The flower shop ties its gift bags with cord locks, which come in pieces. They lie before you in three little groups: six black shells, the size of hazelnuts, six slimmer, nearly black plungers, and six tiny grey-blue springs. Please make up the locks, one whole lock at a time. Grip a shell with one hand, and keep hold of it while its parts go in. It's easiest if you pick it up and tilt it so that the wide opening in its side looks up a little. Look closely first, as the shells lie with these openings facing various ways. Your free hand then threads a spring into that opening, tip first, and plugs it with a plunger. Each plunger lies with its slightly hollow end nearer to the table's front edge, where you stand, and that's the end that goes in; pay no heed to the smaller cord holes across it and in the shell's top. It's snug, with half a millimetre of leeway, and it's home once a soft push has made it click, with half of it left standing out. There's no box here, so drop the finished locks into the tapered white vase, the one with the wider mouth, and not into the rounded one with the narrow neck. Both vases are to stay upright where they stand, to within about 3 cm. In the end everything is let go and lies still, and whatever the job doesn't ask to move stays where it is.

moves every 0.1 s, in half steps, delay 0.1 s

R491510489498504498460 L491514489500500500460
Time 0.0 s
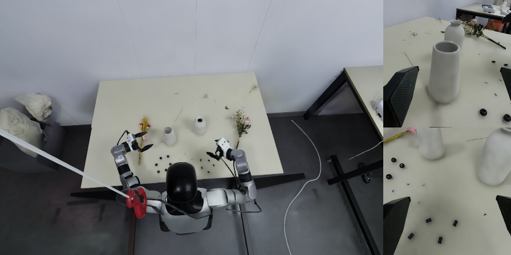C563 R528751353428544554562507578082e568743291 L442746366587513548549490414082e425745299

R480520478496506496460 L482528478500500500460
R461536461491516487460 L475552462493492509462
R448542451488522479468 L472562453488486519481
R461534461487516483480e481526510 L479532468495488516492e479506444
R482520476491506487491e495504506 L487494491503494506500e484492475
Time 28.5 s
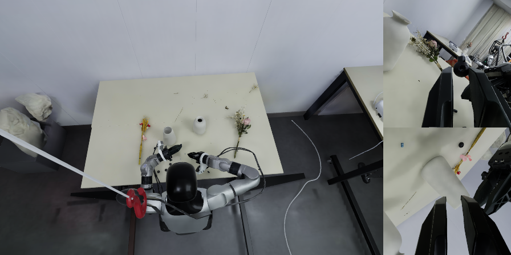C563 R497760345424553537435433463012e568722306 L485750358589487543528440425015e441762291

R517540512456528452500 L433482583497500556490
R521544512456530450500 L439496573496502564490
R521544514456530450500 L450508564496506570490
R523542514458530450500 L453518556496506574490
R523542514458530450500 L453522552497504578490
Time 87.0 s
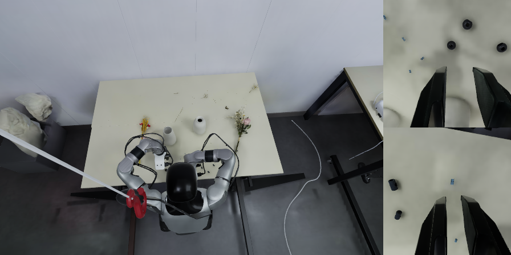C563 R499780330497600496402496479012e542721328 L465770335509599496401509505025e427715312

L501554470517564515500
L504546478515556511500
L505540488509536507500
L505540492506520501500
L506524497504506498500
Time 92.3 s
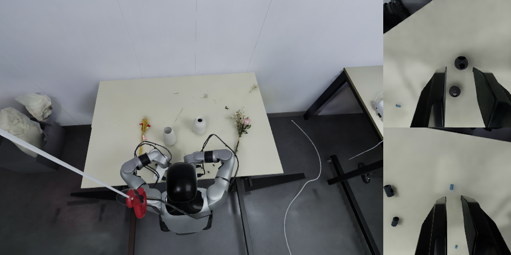C563 R499784329497600495402496480012e541723328 L465787327500600502409499541025e427725312

R502522502 L497518508
R502518500 L497514508
R502512500 L497508506
R502508500 L498504504
R502504500
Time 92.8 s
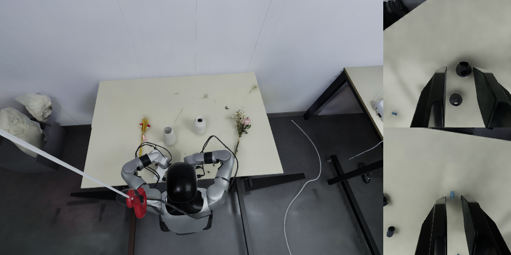C563 R499787329497600497402496482012e541725328 L465789328501600502409500541025e428727312

hold
hold
L498500504
hold
hold
hold
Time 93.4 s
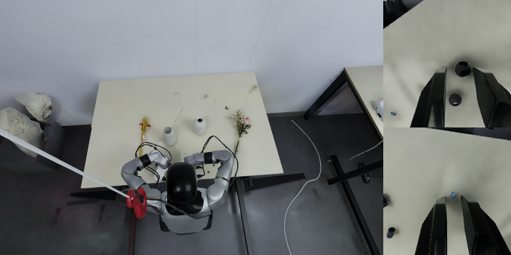C563 R499787329497600496402496482012e541725328 L465789328501600503409499541025e428727312

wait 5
R500500500500500500488 L500500500500500502474
R500500500500500500488 L500500500500500500474
L500500500500500500487
L502500500500500500487
L500500500500500500487
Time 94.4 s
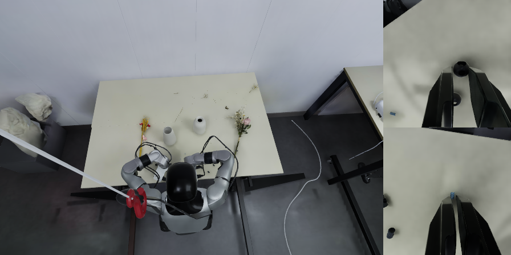C563 R499787329497600496402496482002e542725327 L465789328500600503409499541015e428726312

hold
R500488500 L504486498496496500490
R500476502 L504474500492490499490
R497464506507498515498 L510468499476470494490
R493458511514496527498 L510474495461452491490
R490454517521492540498 L515478493449438490490
R484450521526488546498 L520478496445434489490
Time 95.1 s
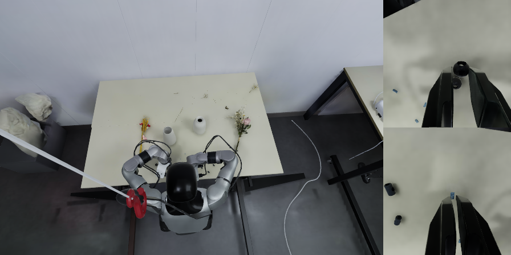C563 R499781331485599503403486481002e548722325 L468783330507599487402509517015e430724314

R484448525528488549498 L524476498443430489490
R482446527528488549498 L526476500445430487490
R481446529528488551498 L528474504445428487490
R483444531528488551498 L529474509447428489490
R483444531530488551498 L533474509445428489490
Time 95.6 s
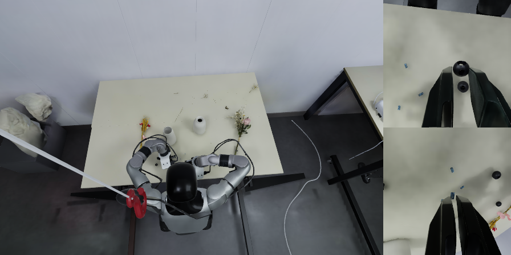C563 R498771337450585519415456470002e560718316 L475777332531586459409515462015e434724317

R481444531530488551498 L533476509445428489490
R483446533530490551498 L535476511445430487490
R485446535532490551498 L533478513445430489490
R489450535532492551498 L533478515447430489490
R489452533534492551498 L533476515447430489490
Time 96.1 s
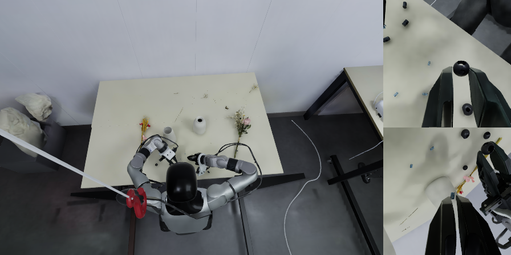C563 R496762343421555528439436454002e566719309 L481772336563563455443498418015e433727316

R492458527532494549498 L535476511445430487490
R494464524530494545498 L535478513445430487490
R493472515525494538498 L535480513445432487490
R495480512523496532498 L535480513445432487490
R498494502516498521498 L533480513447434487490
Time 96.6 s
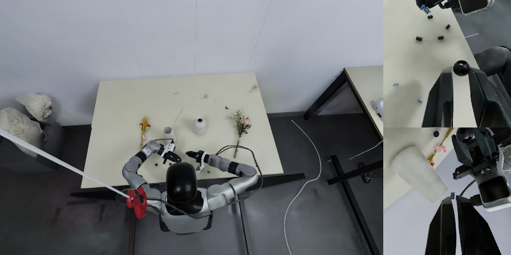C563 R494757346407522531463429440002e567724307 L487768340587542475490466407015e428726312

R499502494511498513498 L531478513449434486490
R499504492506500505498 L529476513455442486490
R499506494e503514492 L523478510461450487490
R499504494e503512492 L519478510473466490490
R499502494 L515480511483476492490
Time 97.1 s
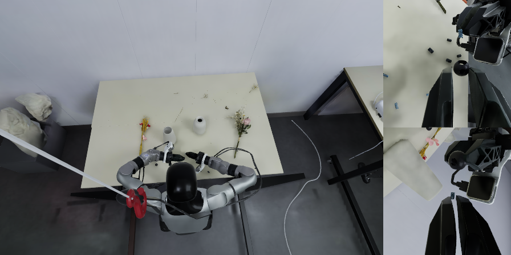C563 R494759345406516532467429437002e567728306 L491766342595531502522438425015e423725308

R498496498 L509484509492488495490
L506488505498496498490
R498496500 L502492502
R498496500 L502492500
R500496500 L504492502
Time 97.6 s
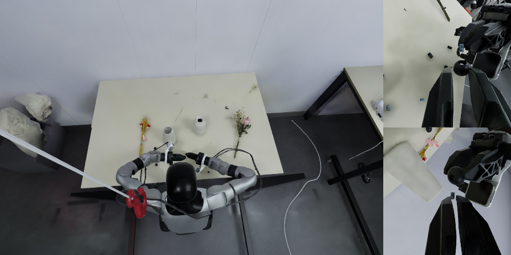C563 R493759345406516532467430437002e567729306 L491765343595530506526434429015e423725307

L504492502
L502494502
L502496500
hold
hold
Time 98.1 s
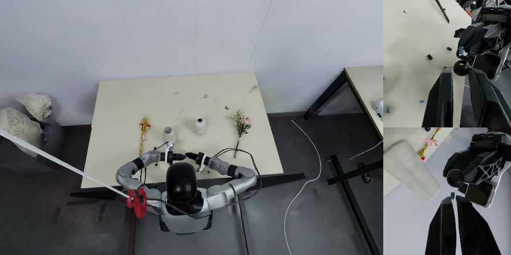C563 R494759344406515532467430437002e567729306 L492764343595530506525435428015e423725307

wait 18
R500500496
R501500492502502500498
R501502492
R499504492
R499508494
R499510492
R497510492
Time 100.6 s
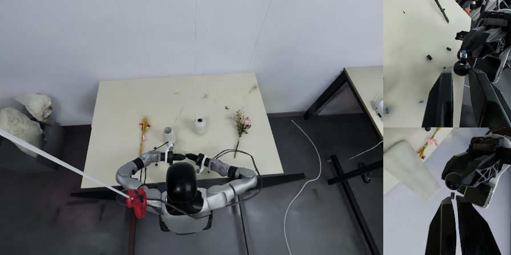C563 R494759343407515533467431436002e568729305 L492764343595530506525435428015e423725307

R497510492
R497508494
R496506496
R496506496
R498506496
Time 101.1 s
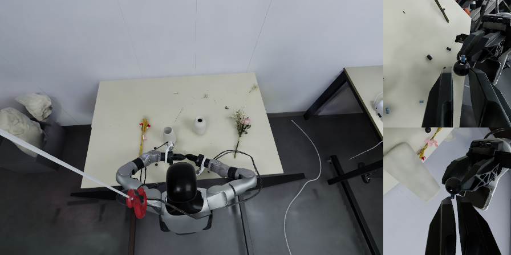C563 R493760342407514533467431436002e568730305 L492764343595530506525435428015e423725307

R498504496
R498504498
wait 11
R500500500500500500514
R500500500500500500507
hold
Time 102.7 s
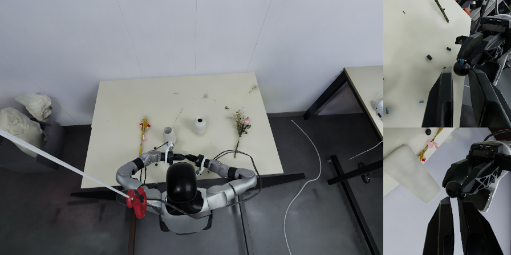C563 R493760342407515533466431436011e567730305 L492764343595530506525435428015e423725307

hold
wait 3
R504496500
R508492503
R518490506497498494506
R523488508493498485506
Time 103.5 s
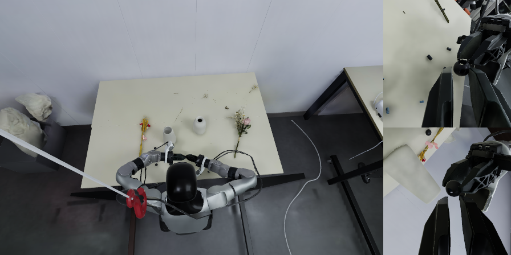C563 R494760342407516532466431436009e568728304 L492764343595530506525435428015e423725307

R538498505483496466500
R544508498474494450500
R557524493467492437500
R563534485464492433500
R573544486462492430500
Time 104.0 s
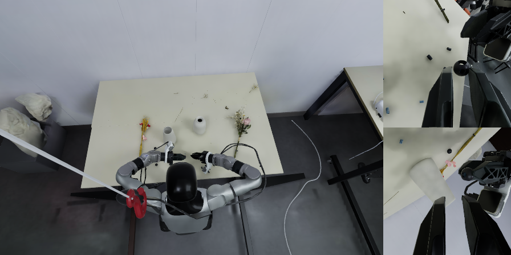C563 R503760342418553521446438443014e568716305 L492764343595530506525435428015e423725307

R579544487462494428500
R583546489464494429500
R584546485464494429500
R584548485464496429500
R581544487464496429500
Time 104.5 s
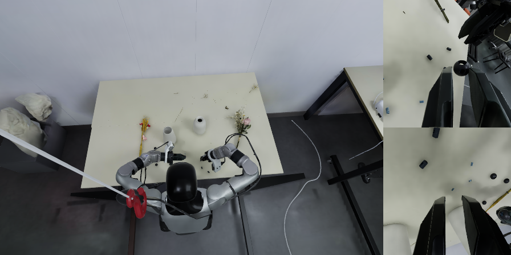C563 R519768340457590498423462449014e563712312 L492764343595530506525435428015e423725307

R577542489466496431500
R573540488468498431500
R563536491471500439500
R551530492474500448500
R538528499485502463500
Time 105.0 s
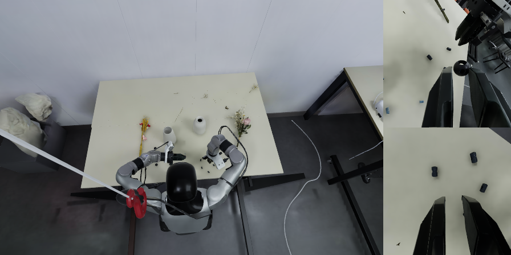C563 R530777338503597476415490449014e551713323 L492764343595530506525435428015e423725307

R526526500492502475500
R516516503497504488500
R510508503499504494500
R507500507
R508500505
